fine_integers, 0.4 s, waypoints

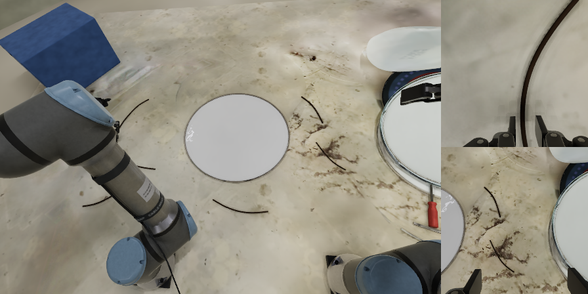R 374 -398 431, 49 -2 -87, -2 -100 1, 88. L 515 641 32, 0 0 -100, 30 -95 0, 24. Camera -7 3 873, 49 12 -86, 7 -99 -10
37363,-39819,43060,30266,-347,7900,8760,51511,64067,3222,31021,4768,-62,2384

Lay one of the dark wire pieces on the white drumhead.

37363,-39818,43061,30266,-348,7900,8760,51431,64267,1388,31020,4812,-116,2357
